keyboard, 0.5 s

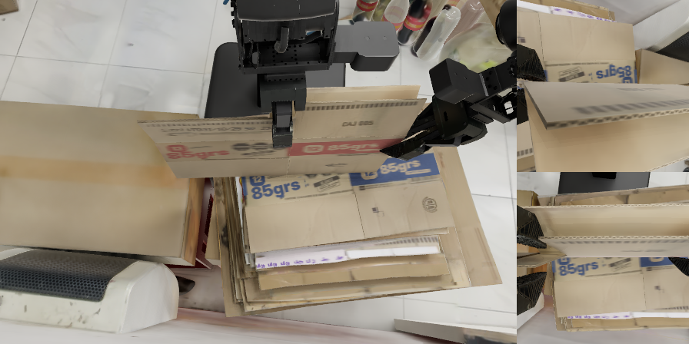R 36 545 261, 5 100 -3, 3 -3 -100, 29. L 238 649 272, -55 83 -5, -3 3 100, 6. Camera 944, 0 95 33, 100 0 0

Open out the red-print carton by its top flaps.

R> w3 x29 L> f6 z15
